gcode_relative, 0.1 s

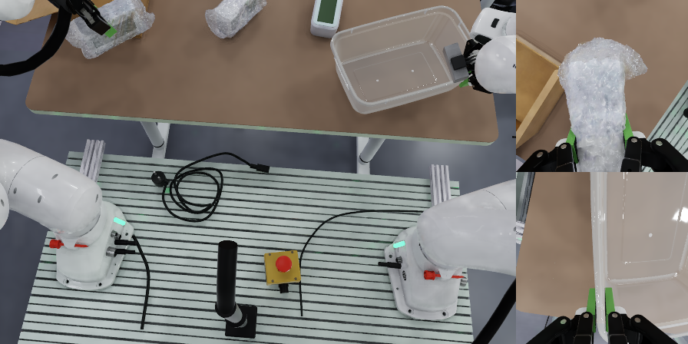R 381 -463 89, 16 7 -98, 91 37 18, 12. L 397 376 174, 19 -24 -95, -77 -64 1, 48. Camera -217 -9 948, 35 2 -94, 8 -100 1

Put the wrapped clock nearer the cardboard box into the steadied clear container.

T1 G91 G1 X0.0 Y0.0 Z0.0 A0.0 B0.0 C0.0 S0.0
T2 G91 G1 X1.4 Y-27.4 Z1.4 A-0.1 B-0.1 C-0.6 S7.1
